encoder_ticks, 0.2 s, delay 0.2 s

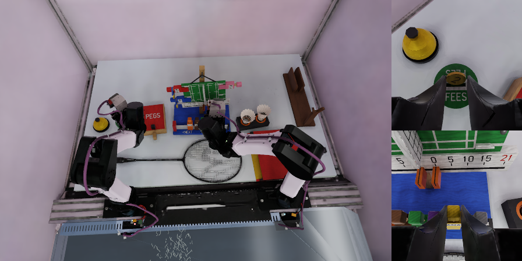R joints 54 99 49 18 52 24, 341 -49 108, 95 -4 -31, -4 -100 3, 16. L joints -10 91 35 22 -48 -26, 370 357 85, 68 63 -37, 67 -74 -1, 25. Camera -184 38 978, 47 -1 -88, -4 -100 -2
2662,3179,2608,2251,2643,2317,16,1931,3084,2448,2295,1500,1756,25

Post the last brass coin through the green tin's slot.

2664,3195,2581,2304,2643,2308,0,1934,3117,2457,2286,1500,1753,13
